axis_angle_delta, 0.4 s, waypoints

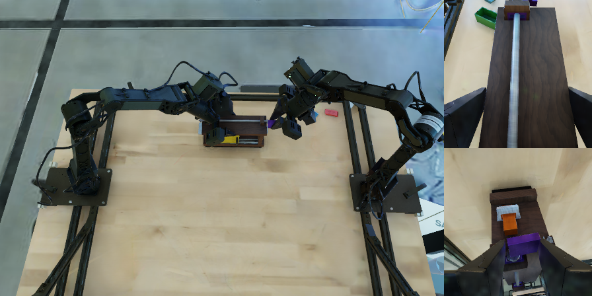R 197 -137 124, -11 58 -81, -99 1 14, 29. L 194 -2 110, 1 -70 -71, -100 -1 0, 71. Camera -311 15 1023, 42 1 -91, 2 -100 0

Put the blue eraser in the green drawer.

right position: 0.1 0.3 0.1; rotation: 1.00 -0.04 -0.03 0.6; gripper: 4.1
left position: -0.1 0.0 -0.2; rotation: -0.36 -0.80 -0.49 0.3; gripper: 8.0
